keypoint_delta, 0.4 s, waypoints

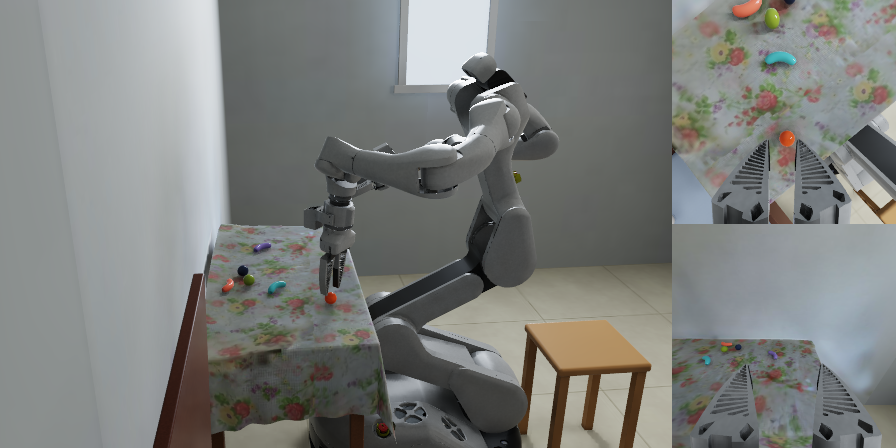R 15 639 2056, -93 36 -10, -11 -1 99, 119. L -15 756 1595, -9 99 5, 55 1 84, 47. Camera 811, 0 34 94, 100 0 0

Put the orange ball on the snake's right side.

R500500500500500504500500496 L489500515531501489515503489
